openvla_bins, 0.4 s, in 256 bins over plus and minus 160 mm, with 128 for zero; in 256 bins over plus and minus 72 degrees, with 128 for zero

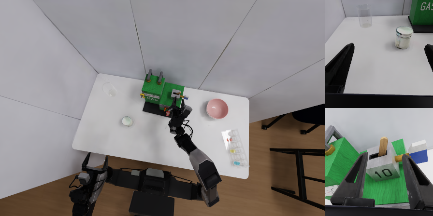R 96 -47 768, 16 -89 42, 87 33 37, 44. L -359 269 742, 18 -94 28, 98 18 -3, 98. Camera 952, 0 -27 -96

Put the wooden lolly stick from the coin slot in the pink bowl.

128 114 135 129 127 128 87 128 128 128 128 128 128 255
